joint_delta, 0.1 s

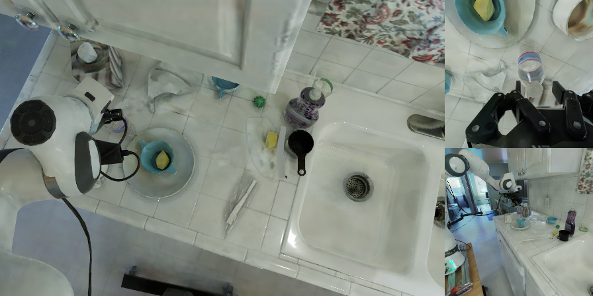R joints -5 16 22 -104 -7 140 2, 688 185 411, 33 11 -94, -30 95 1, 58. Camera 489 -162 1191, 22 4 -97, 19 -98 0

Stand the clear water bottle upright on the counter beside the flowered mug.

R510524492513481525516501
